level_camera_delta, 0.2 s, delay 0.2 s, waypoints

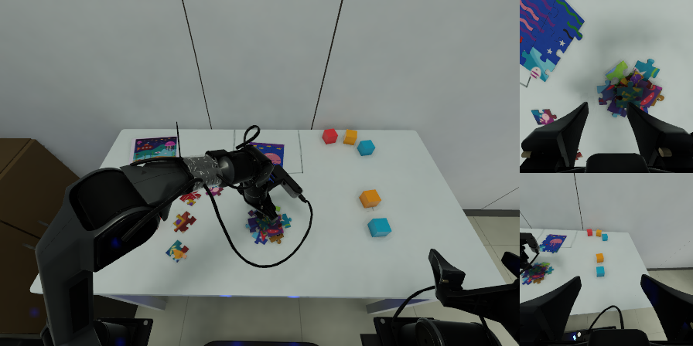R 334 366 99, 15 51 84, 99 -13 -10, 100. L -15 570 302, -2 100 5, 58 5 -81, 64. Camera 617, -1 80 60, 100 1 0

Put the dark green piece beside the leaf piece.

R500500500500500500500 L525499483498501498499
